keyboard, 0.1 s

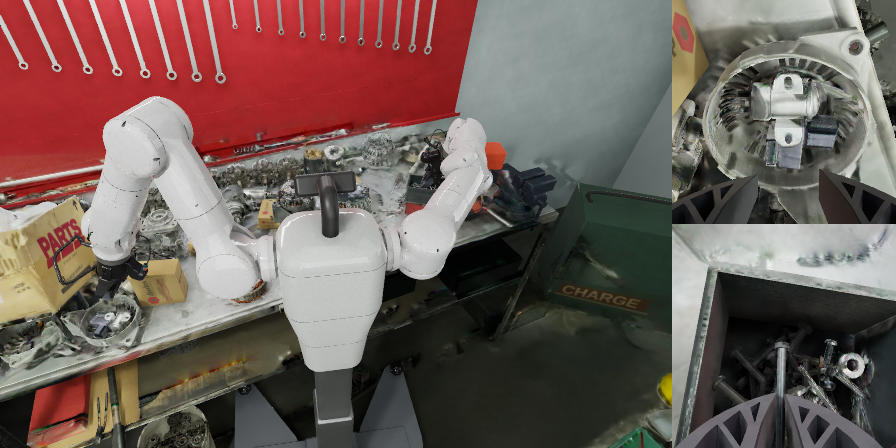R 334 817 1192, -39 90 17, 13 -13 98, 4. L -588 787 651, -37 93 4, -3 3 -100, 39. Camera 958, 0 65 76, 100 0 0

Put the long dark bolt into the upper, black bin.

R> x4
